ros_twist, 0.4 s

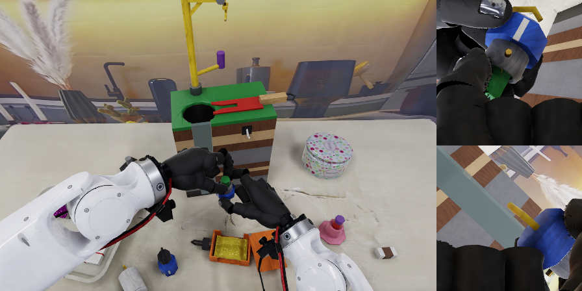R 399 -12 181, 21 97 -11, -98 20 -4, 37, tips -36 -120 208, -22 -158 206, -30 -119 117, -5 -123 123, 0 -119 94. L 396 -17 224, -13 -82 -55, 98 -19 5, 14, tips 2 128 216, 3 145 203, -11 112 130, -3 124 111, 16 121 105. Camera 71 -10 673, 69 2 -72, -2 -100 -4

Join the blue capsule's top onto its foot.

right_twist: {linear: {x: -0.001, y: 0.003, z: 0.004}, angular: {x: 0.00, y: 0.00, z: 0.01}}
right_gripper: {position: 0.000}
right_thumb: {thumb_x: 0.000, thumb_y: 0.000, thumb_z: 0.000}
right_index: {index_x: 0.000, index_y: 0.000, index_z: 0.000}
right_middle: {middle_x: 0.000, middle_y: 0.000, middle_z: 0.000}
right_ring: {ring_x: 0.000, ring_y: 0.000, ring_z: 0.000}
right_little: {little_x: 0.000, little_y: 0.000, little_z: 0.000}
left_twist: {linear: {x: -0.001, y: 0.000, z: 0.003}, angular: {x: -0.02, y: 0.01, z: -0.02}}
left_gripper: {position: 0.034}
left_thumb: {thumb_x: -0.020, thumb_y: -0.019, thumb_z: 0.009}
left_index: {index_x: -0.009, index_y: 0.020, index_z: 0.012}
left_middle: {middle_x: 0.000, middle_y: 0.000, middle_z: 0.000}
left_ring: {ring_x: 0.000, ring_y: 0.000, ring_z: 0.000}
left_little: {little_x: 0.000, little_y: 0.000, little_z: 0.000}
